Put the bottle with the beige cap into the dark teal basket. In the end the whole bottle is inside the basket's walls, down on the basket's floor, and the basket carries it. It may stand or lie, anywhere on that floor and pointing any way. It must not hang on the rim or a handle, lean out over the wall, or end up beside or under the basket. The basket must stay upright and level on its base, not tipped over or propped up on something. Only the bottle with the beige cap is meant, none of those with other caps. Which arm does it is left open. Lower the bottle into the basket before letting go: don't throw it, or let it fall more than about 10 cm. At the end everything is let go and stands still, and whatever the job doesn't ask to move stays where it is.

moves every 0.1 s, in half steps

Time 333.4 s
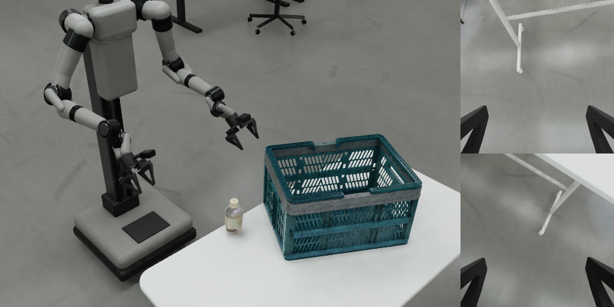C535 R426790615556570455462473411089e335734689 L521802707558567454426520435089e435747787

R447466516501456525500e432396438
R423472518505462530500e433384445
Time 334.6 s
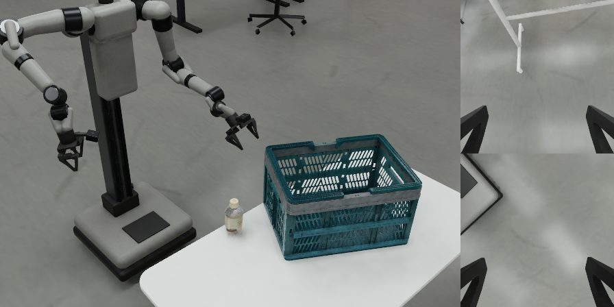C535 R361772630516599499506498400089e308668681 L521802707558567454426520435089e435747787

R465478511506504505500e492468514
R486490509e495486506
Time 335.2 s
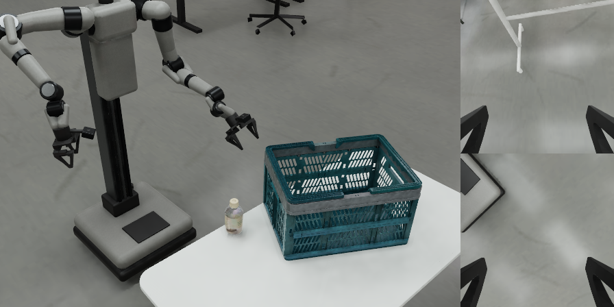C535 R359769630515599499505498400089e307665683 L521802707558567454426520435089e435747787

R497500506
R497500506
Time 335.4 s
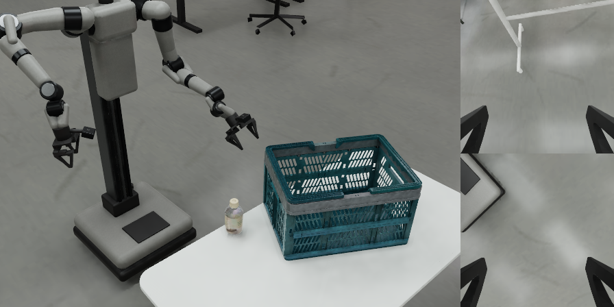C535 R359769630515599499505499400089e307665683 L521802707558567454426520435089e435747787

R499500504
hold
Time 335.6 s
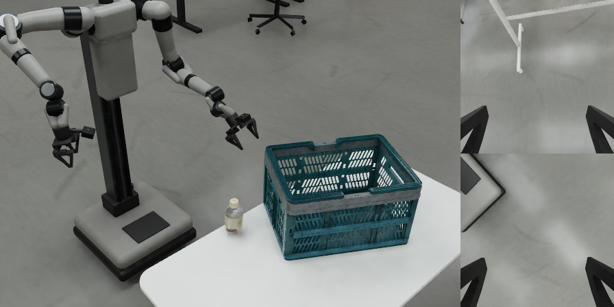C535 R359769631515599500505499400089e307665683 L521802707558567454426520435089e435747787

hold
B505501502
B510501505
B515502507
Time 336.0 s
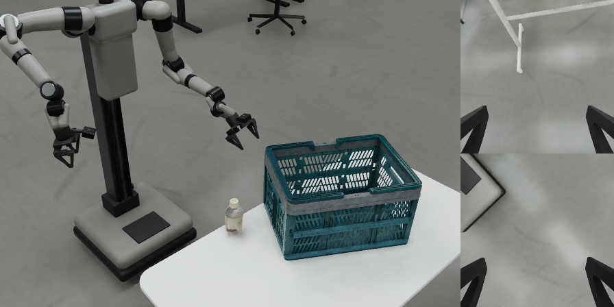C535 R360769630515599500505499400089e308665682 L521802707558567455427520435089e436747786

B518502508
B519503508
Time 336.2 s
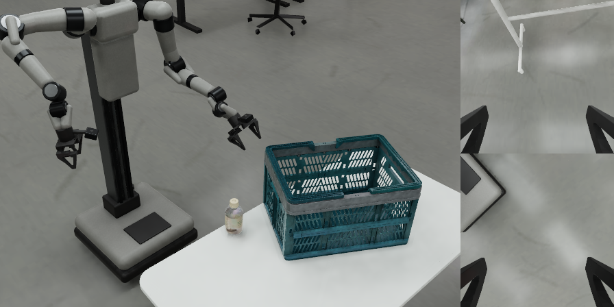C535 R363769628515599500506499400089e310665680 L524802707559567455427520434089e437747785

B519503508
B519503508
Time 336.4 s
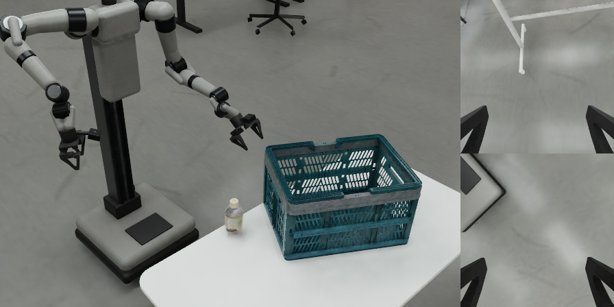C535 R366769627515599500507499400089e313665677 L526802706559567456428520434089e439747784

B519503508
B519503508
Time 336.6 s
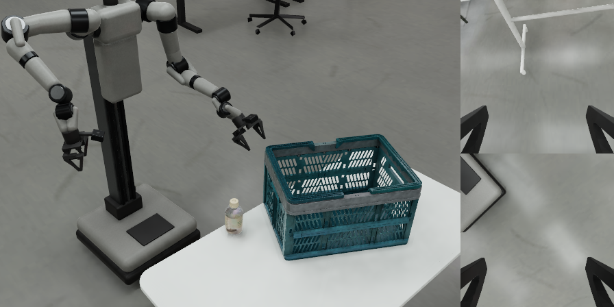C535 R368769625515599500508499400089e315665676 L528802706559567456428520433089e440747783

B519503509
B519503508
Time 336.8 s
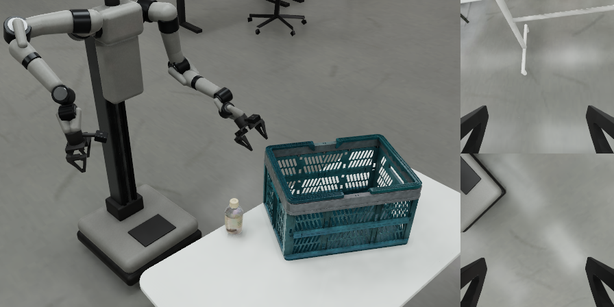C535 R372769623515599500509499400089e318665673 L531802706560567457429520432089e442747782

B519504509
B519504509
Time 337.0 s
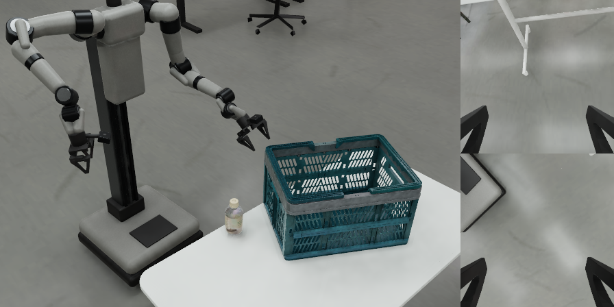C535 R375769622515599500509499400089e320665672 L533802706560567457429520432089e444747781

B519504508
B519503508
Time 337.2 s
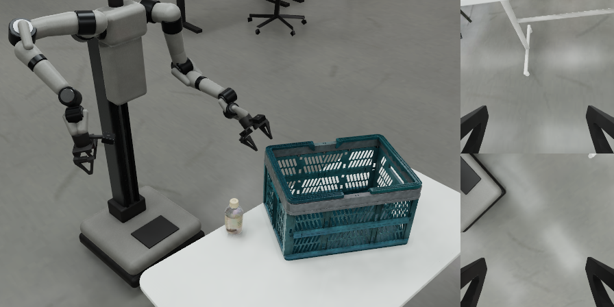C535 R379769620515599501511499401089e324665669 L536802706561567458430520431089e446747780

B519503508
B519503508
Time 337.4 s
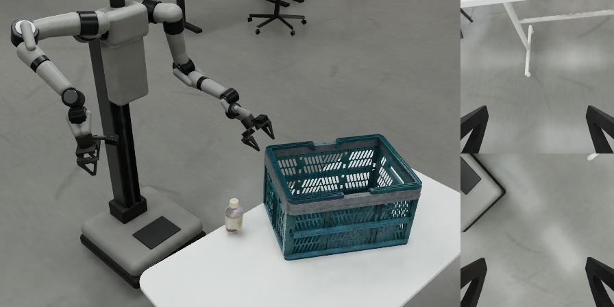C535 R381769619515599501511499401089e326665668 L538802705561567458431520431089e447747779

B519503509
B519503508
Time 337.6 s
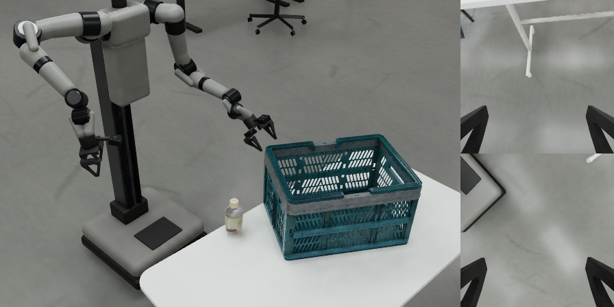C535 R385769617515599501512499401089e329665665 L541802705561567459431520430089e450747778

B519503508
B519503508
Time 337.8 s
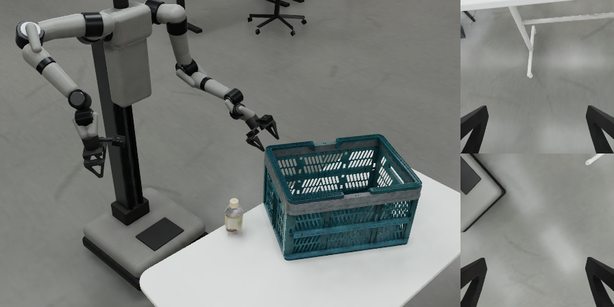C535 R388769616515599501513499401089e332665663 L543802705562567459432520429089e451747777

B519504508
B519504509
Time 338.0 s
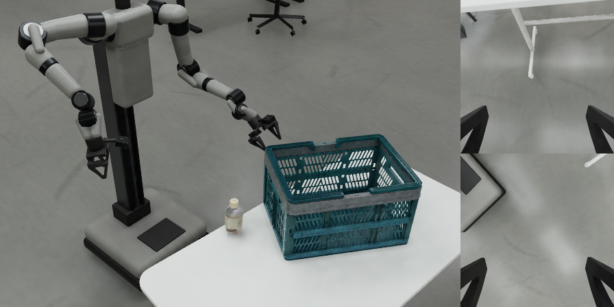C535 R391769614515599501514499401089e335665661 L546802705562567460433520429089e453747776

B519504509
B519503508
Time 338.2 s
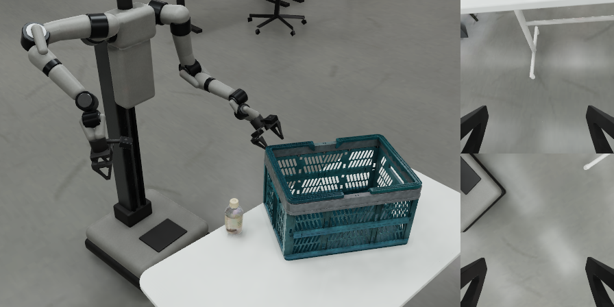C535 R395769613515599501515499401089e338665659 L548802705562567461433520428089e455747776

B519503508
B519503508
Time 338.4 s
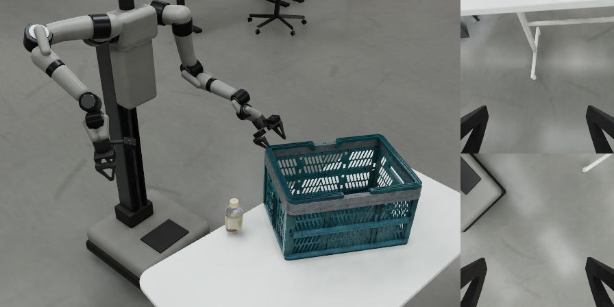C535 R397769612515599501516499401089e340665658 L550802705563567461434520428089e456747775

B519503508
B519503508
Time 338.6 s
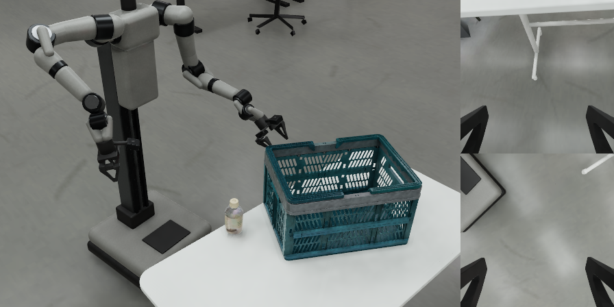C535 R401769610515599501517499401089e344665655 L553802705563567462435520427089e459747774

B519503509
B519503509
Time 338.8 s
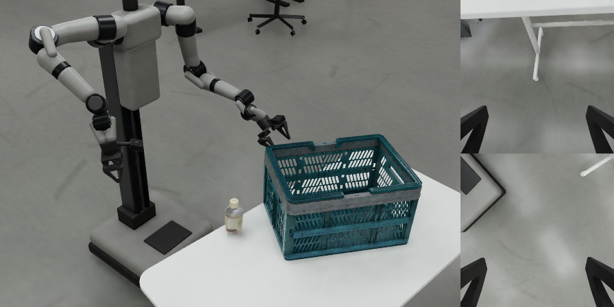C535 R405769609515599502518499402089e347665654 L556802705563567462435520426089e461747773

B519504509
B519504508
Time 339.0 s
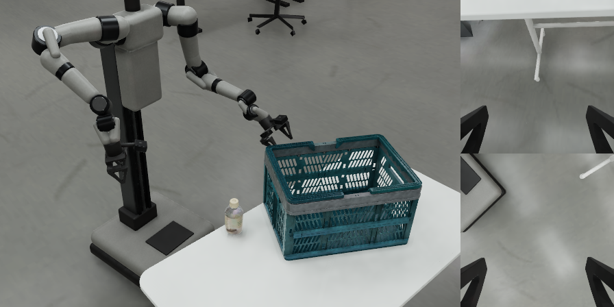C535 R407769608515599502518499402089e349665652 L557802705564567463436520426089e462747772

B519504508
B519503508
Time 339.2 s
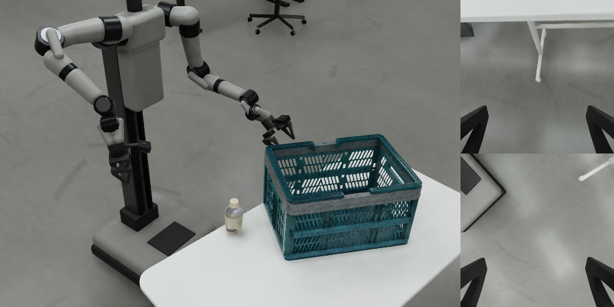C535 R412769606515599502519499402089e353665650 L561802705564567463437520425089e464747771

B519503508
B519503508
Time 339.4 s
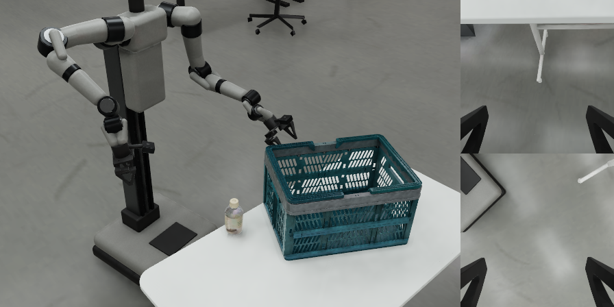C535 R415769605515599502520499402089e356665648 L563802705564567464437520425089e466747771

B519503508
B519503508
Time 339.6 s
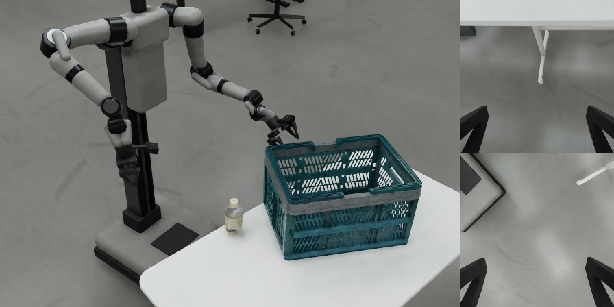C535 R418769604515599502521499402089e358665647 L565802705565567465438520424089e468747770

B519503508
B519503508
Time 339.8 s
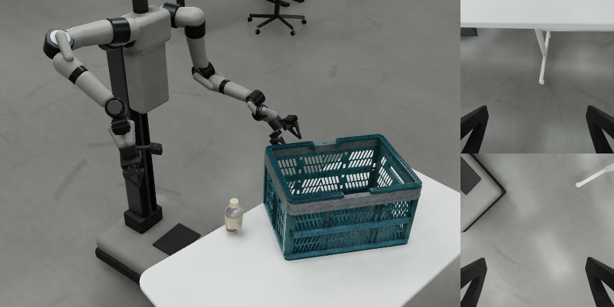C535 R421769603515599502522499402089e361665645 L568802706565567465439520424089e470747769

B519503509
B519503509
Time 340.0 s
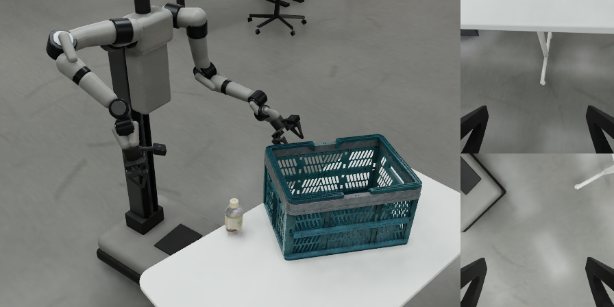C535 R425769601515599502523499403089e364665643 L570802706565567466439520423089e472747768

B520503509
B519504508
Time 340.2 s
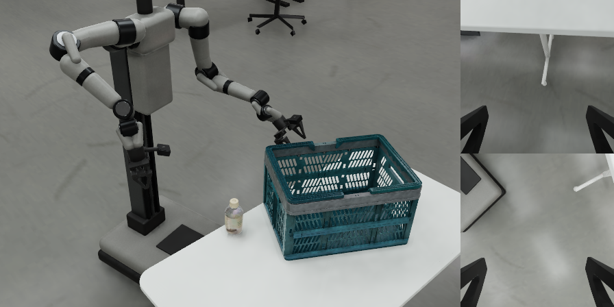C535 R428769601515599503524499403089e367665642 L572802706566567466440520423089e473747768

B520504508
B519504508
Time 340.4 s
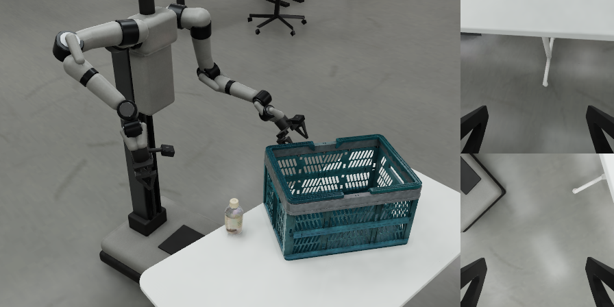C535 R432769599515599503525499403089e371665640 L575802706566567467441520422089e476747767

B519503508
B519503508
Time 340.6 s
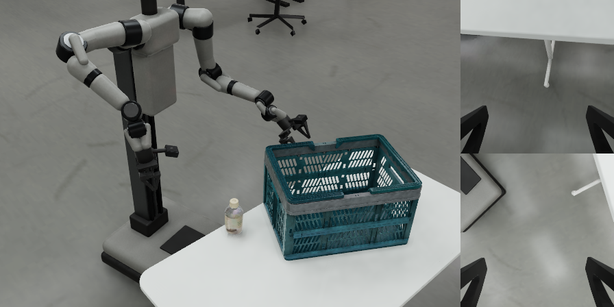C535 R434769599515599503525499403089e373665639 L577802706566567467441520422089e477747767

B519503508
B519503509
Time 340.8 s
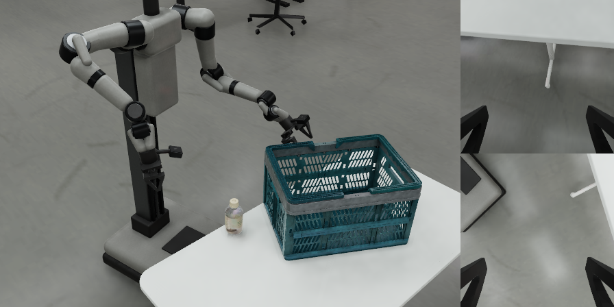C535 R439769597515599503526499404089e377665637 L580802707567567468442520421089e480747766

B520503509
B520503509
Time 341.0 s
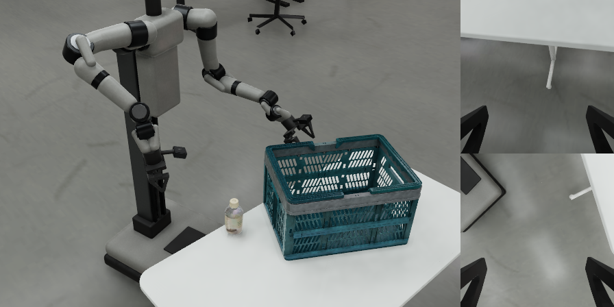C535 R442769596515599503527499404089e380665635 L583802707567567469443520420089e482747765

B520503508
B519503508
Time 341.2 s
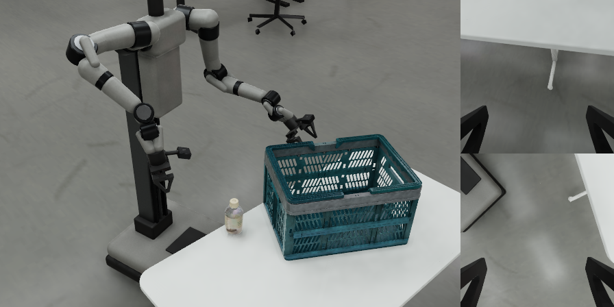C535 R446769595515599503528499404089e383665634 L585802707567567469443520420089e484747765

B519503508
B519503508
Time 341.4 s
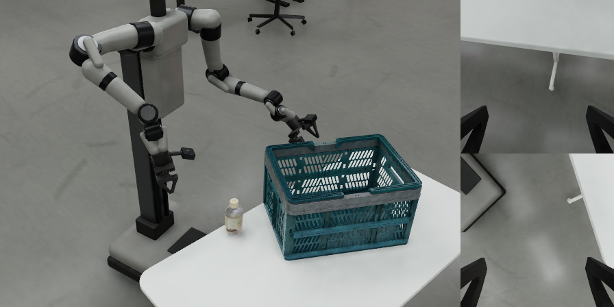C535 R449769594515599503529499404089e386665632 L588802708567567470444520419089e485747764

B519503508
B519503508
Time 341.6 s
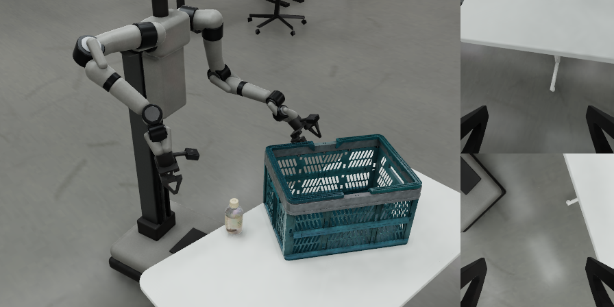C535 R452769594515599503530499404089e388665631 L590802708568567470445520419089e487747763

B519503508
B519503508
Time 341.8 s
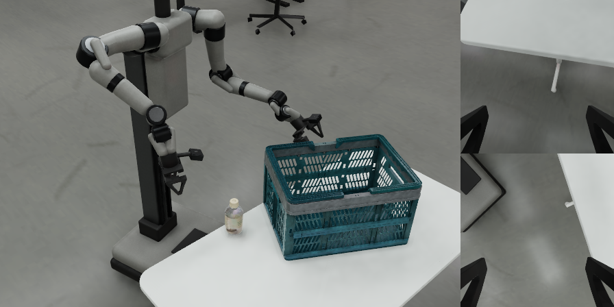C535 R456769593515599504531499405089e392665629 L593802708568567471446520418089e489747763

B519503508
B520503508
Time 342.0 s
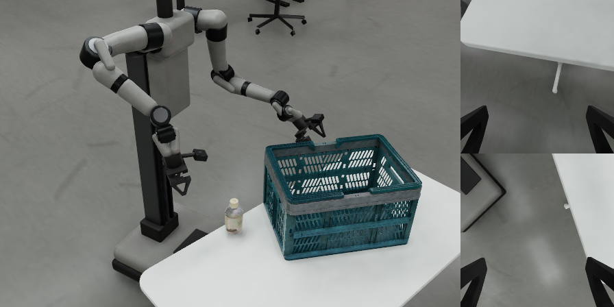C535 R458769592515599504531499405089e395665628 L594802708568567471446520418089e491747762

B520503508
B520504509
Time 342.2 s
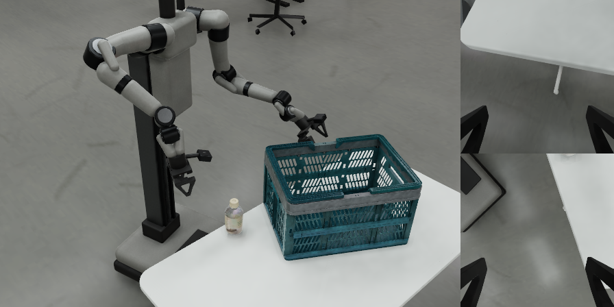C535 R463769591514599504532499405089e399665627 L597802709568567472447520418089e493747762

B519504509
B519503509
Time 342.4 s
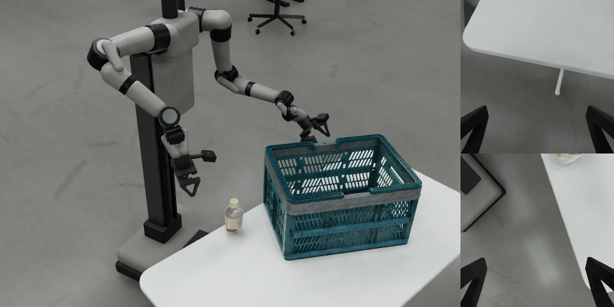C535 R467769590514599504533499406089e402665625 L600802709569567473448520417089e495747761

B519503508
B519503508
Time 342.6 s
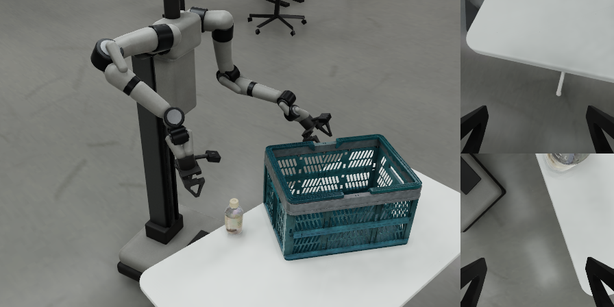C535 R469769590514599504534499406089e404665624 L602802710569567473448520417089e497747761

B519503508
B519503508
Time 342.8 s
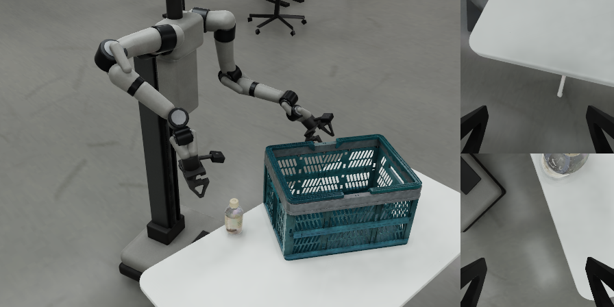C535 R473769589514599504535499406089e408665623 L605802710569567474449520416089e499747760

B519503508
B520503508
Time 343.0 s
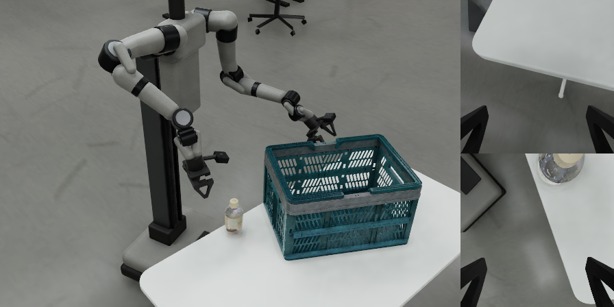C535 R477769588514599504536499407089e411665621 L607802711569567475450520416089e501747760

B520503509
B520503509
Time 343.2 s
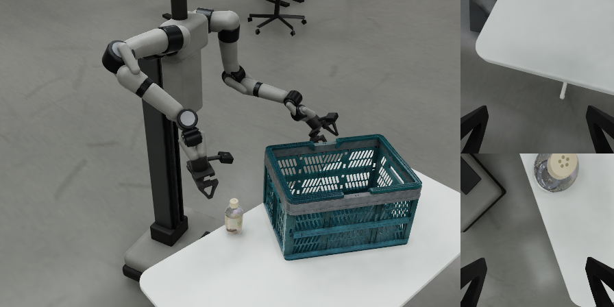C535 R481769587514599505536499407089e415665620 L610802711570567475451520415089e503747759

B519503508
B519503508
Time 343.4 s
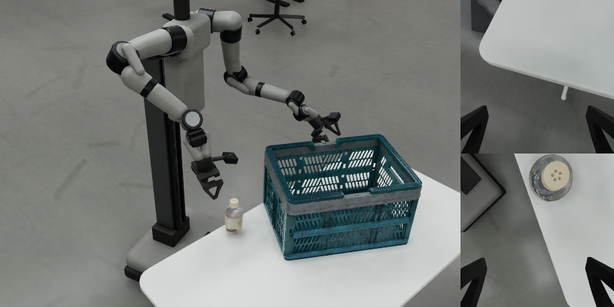C535 R484769587514599505537499407089e418665619 L612802712570567476452520415089e505747759

B519503508
B519503508
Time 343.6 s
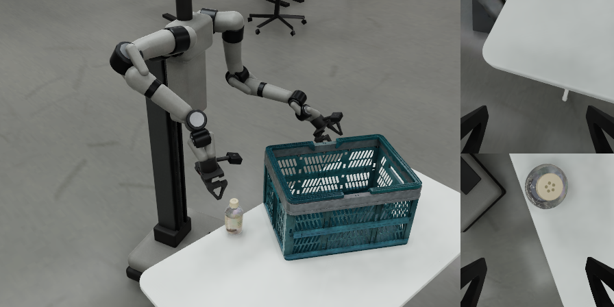C535 R487769586514599505538499407089e420665618 L614802712570567476452520414089e507747759

B520503509
B520503509
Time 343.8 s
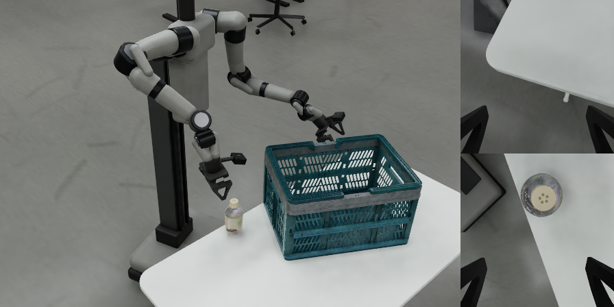C535 R491769586514599505539499408089e425665617 L617802713570567477453520414089e509747758

B520503508
B515503506
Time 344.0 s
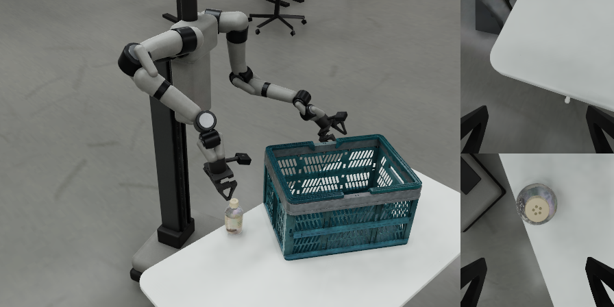C535 R495769585514599505540499408089e428665616 L619802714570567478454520414089e511747758

B509502503
hold
